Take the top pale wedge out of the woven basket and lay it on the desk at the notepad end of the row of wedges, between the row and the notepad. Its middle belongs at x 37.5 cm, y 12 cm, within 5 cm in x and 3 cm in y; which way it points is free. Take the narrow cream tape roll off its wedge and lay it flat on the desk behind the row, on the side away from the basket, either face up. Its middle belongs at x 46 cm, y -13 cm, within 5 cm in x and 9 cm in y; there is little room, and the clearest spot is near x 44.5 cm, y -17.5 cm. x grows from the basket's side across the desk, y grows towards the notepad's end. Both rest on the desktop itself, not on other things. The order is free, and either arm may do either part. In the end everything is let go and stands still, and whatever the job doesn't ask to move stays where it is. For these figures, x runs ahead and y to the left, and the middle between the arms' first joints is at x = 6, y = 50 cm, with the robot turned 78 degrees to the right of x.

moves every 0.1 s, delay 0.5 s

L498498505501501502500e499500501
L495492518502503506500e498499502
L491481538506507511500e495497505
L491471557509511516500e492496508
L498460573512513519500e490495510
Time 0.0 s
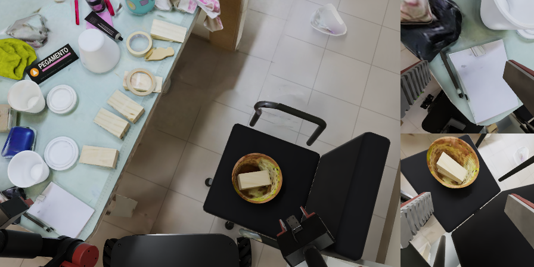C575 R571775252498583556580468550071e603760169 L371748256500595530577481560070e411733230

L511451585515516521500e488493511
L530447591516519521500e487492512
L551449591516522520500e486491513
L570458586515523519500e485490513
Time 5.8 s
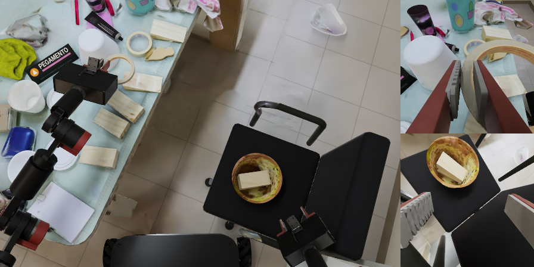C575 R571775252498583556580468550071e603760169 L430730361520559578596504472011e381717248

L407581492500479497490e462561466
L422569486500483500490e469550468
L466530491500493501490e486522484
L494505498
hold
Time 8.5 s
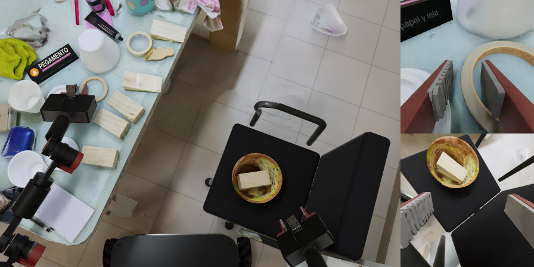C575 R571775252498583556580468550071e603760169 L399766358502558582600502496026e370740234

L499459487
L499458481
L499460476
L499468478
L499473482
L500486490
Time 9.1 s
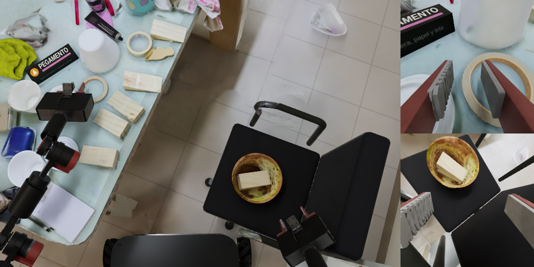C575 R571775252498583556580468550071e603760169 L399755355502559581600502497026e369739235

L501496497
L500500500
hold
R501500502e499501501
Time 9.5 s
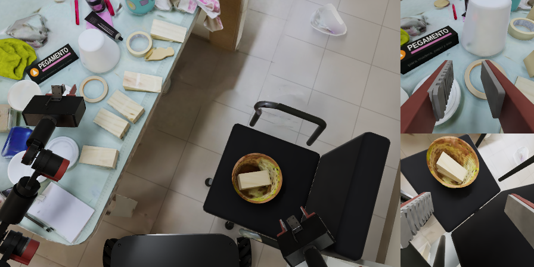C575 R571775252498583556580468550071e603760169 L399740346502559581600502497026e367737236

R505501507e496502504
R510502514500500498500e493504508
R514503521500501497500e489506513
R517505525500501497500e485507516
R519507528499500496500e482508519
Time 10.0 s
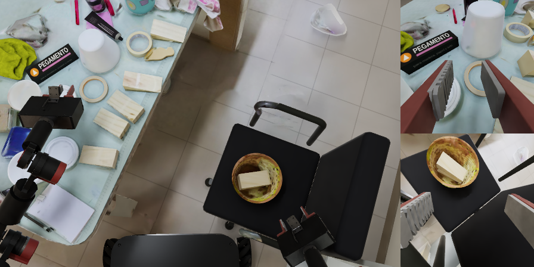C575 R572776253498583555580468551071e602760170 L399738345502558582600501496026e366737236

R519510530497499496500e479507524
R518514530496497496500e476507526
R516518529495496496500e474506527
R512522527493494497500e472504530
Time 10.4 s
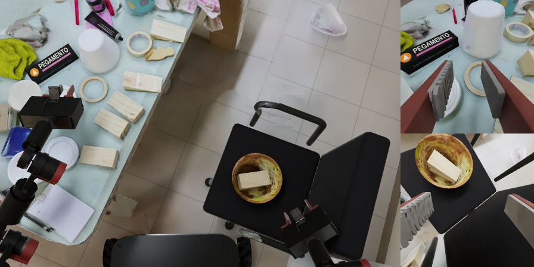C575 R577777260502583555579465551071e598762174 L399738345502558582600501496026e366737236

R505525525491492497500e470501532
R497528522490489498500e469499532
R490529520489486498500e468496532
R482529517489484499500e468494531
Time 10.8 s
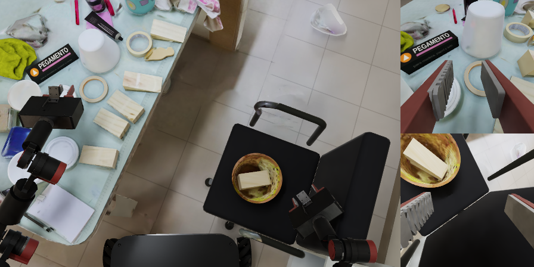C575 R586783273506586550574463556071e589764184 L399738345502558582600501496026e366737236

R474528514489481500500e469491530
R467526511489479500500e469489528
R463523508489478500500e470487527
R460519505490477501500e472486524
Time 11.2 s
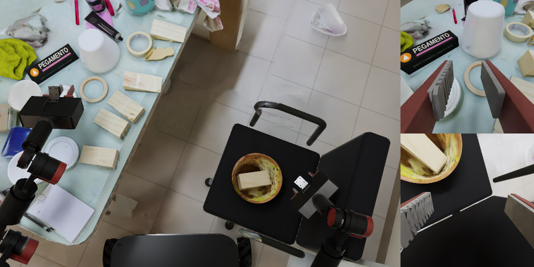C575 R586795282502593537561470573071e576764197 L399738345502558582600501496026e366737236

R459515503491476501500e474486521
R460512501492477501500e476486518
R463509500493479501500e479487515
R467506499495481501500e482488512
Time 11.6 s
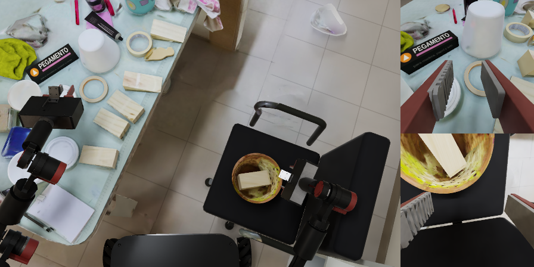C575 R573807286494598520534484593071e563760208 L399738345502558582600501496026e366737236

R473503498496485501500e485491509
R481502498497489501500e490493506
R489501499499493501500e494496503
R496500500e497499501
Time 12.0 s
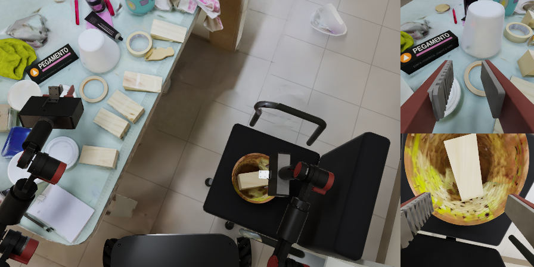C575 R557813287488599504501496600071e553755217 L399738345502558582600501496026e366737236

hold
hold
hold
hold
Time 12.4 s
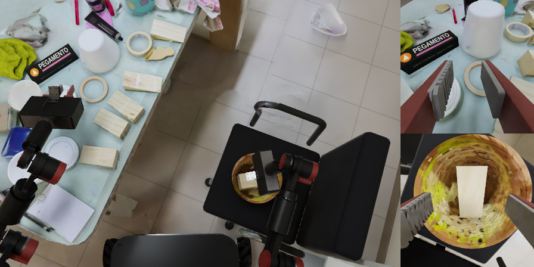C575 R549814286487599498483500599071e549752220 L399738345502558582600501496026e366737236

R502505501499500501500e503499502
R506519502498500504500e512498506
R509533503497499509500e522498509
R509538503497500512500e529496511
R505535503498501513500e530495511
R502526502499502512500e526495509
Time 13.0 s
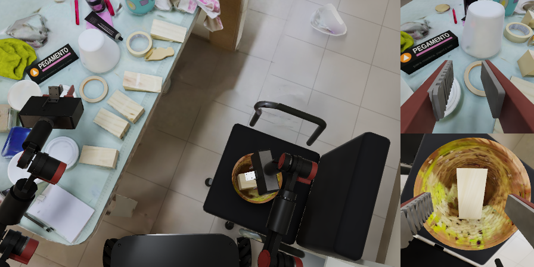C575 R548814286486599497482501598071e550751221 L399738345502558582600501496026e366737236

R500514502500502508500e517496505
R500505501500501503500e507498502
hold
hold
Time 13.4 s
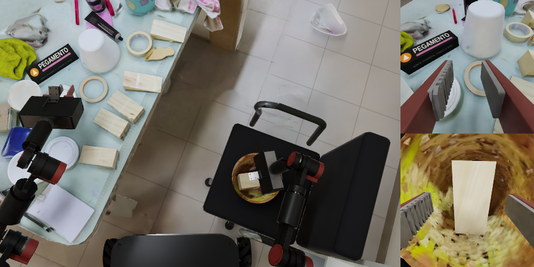C575 R551830287470595493482502598071e558750224 L399738345502558582600501496026e366737236

hold
hold
R498504500
R497509501
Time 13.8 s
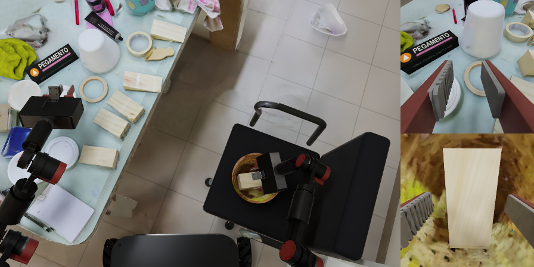C575 R552833288464593493483501599071e564749226 L399738345502558582600501496026e366737236

R496511501
R496510500
R497508500
R498506500
R498505500
R498505500
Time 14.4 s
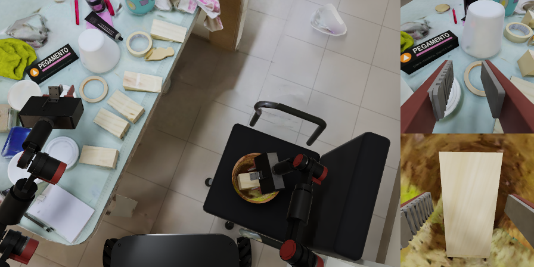C575 R549836288463593493483500599071e564748226 L399738345502558582600501496026e366737236

R499503500500499500460
R500501500500499500460
R500500500500500500460
R500500500500500500460
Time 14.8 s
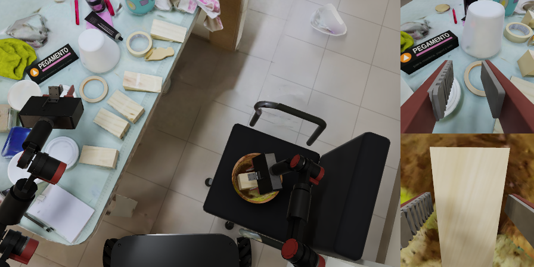C575 R548839288463593493483500599071e565748227 L399738345502558582600501496026e366737236

R500500500500500500460
R500499500500500500460
R500493500
R501486500
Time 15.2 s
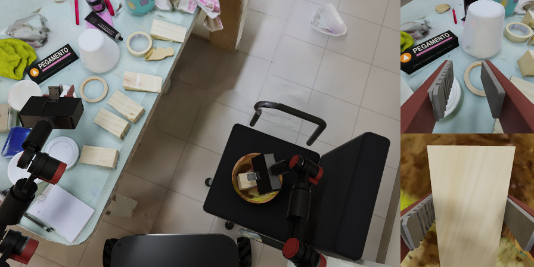C575 R548840288463593493483501598058e565747227 L399738345502558582600501496026e366737236

R500473500
R499462500
R496455499
R494451499
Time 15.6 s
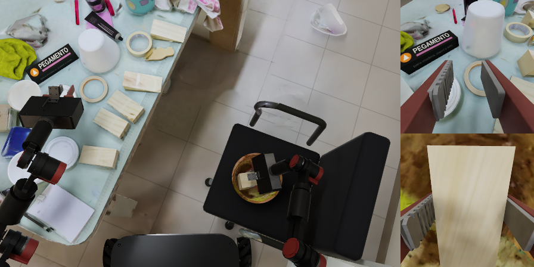C575 R549839288464593493483500599058e564748227 L399738345502558582600501496026e366737236

R485452499501505503490
R478454499501511506490
R472456498500512506490
R470457498500512506490
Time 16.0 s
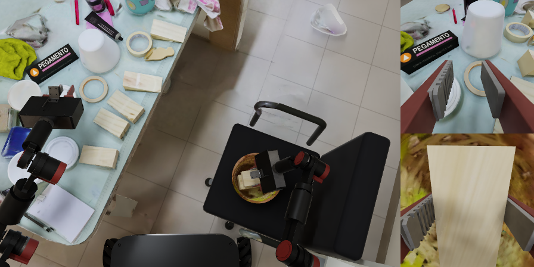C575 R549823288464593494483500599058e559749225 L399738345502558582600501496026e366737236

R468457498501511506490
R469458498501511506490
R469458499500511506490
R469457499500511506490
